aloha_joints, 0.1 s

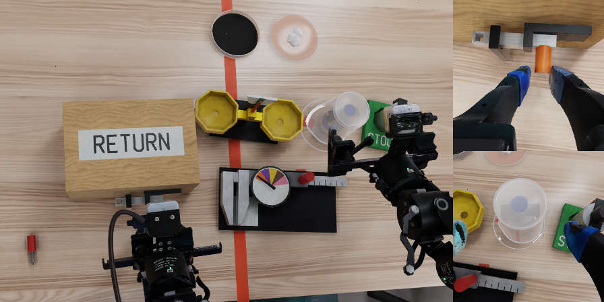R joints 7 41 -36 94 42 -25 -26, 345 -170 120, 75 8 -66, 11 -99 0, 89. L joints 27 -11 17 97 -13 23 20, 216 144 46, 68 7 -73, 10 -99 1, 19. Camera 152 207 873, 20 -20 -96, -4 -98 20
[0.464, -0.187, 0.293, 1.685, -0.233, 0.407, 0.355, 0.21, 0.130, 0.713, -0.634, 1.644, 0.737, -0.428, -0.457, 0.99]

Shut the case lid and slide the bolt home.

[0.464, -0.186, 0.294, 1.684, -0.231, 0.409, 0.347, 0.19, 0.130, 0.707, -0.636, 1.645, 0.734, -0.432, -0.454, 0.99]
